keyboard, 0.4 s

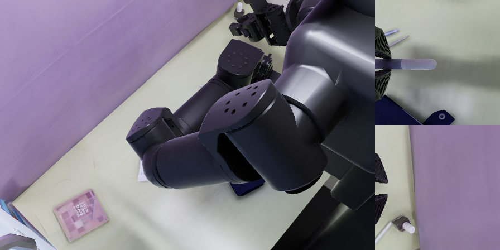R 147 1090 900, -34 71 62, 79 -14 59, 16. L 160 1125 660, 8 99 14, -48 16 -86, 16. Camera 1220, 0 89 46, 100 0 0

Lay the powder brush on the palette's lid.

L> a1 x16
